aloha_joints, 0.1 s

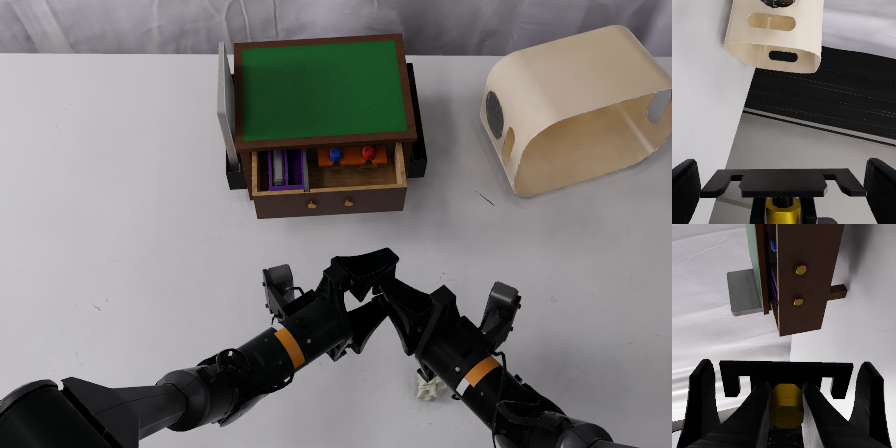R joints 29 92 -22 -5 -55 102, 304 -55 167, 75 63 -18, -23 0 -97, 17. L joints -44 104 -38 12 -55 -108, 320 -40 163, 61 -78 -15, 24 0 97, 89. Camera -9 8 972, 45 1 -89, 2 -100 0
[-0.772, 1.822, -0.658, 0.215, -0.966, -1.878, 0.90, 0.510, 1.610, -0.380, -0.083, -0.953, 1.777, 0.17]

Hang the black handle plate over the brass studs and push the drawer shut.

[-0.752, 1.752, -0.561, 0.230, -0.994, -1.881, 0.91, 0.510, 1.610, -0.380, -0.083, -0.953, 1.777, 0.00]
